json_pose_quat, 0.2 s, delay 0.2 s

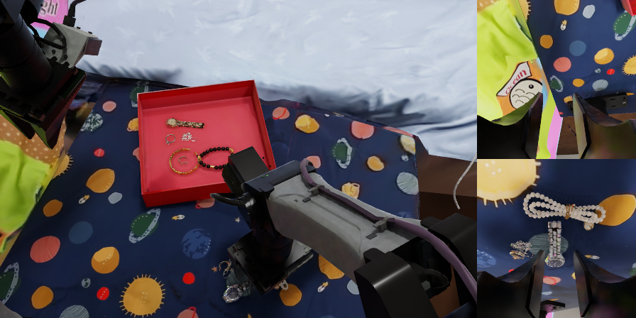R 176 -64 21, -1 0 -100, -74 -67 1, 33. L 298 257 202, 12 2 -99, -33 -94 -6, 35. Camera -47 -71 708, 55 7 -83, 12 -99 0
{"right": {"position": [0.176, -0.064, 0.021], "rotation": [0.005, 0.914, -0.405, -0.005], "gripper": 0.033}, "left": {"position": [0.298, 0.257, 0.202], "rotation": [0.018, -0.983, 0.171, -0.057], "gripper": 0.035}}

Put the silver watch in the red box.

{"right": {"position": [0.178, -0.062, 0.010], "rotation": [0.001, 0.915, -0.404, -0.004]}}
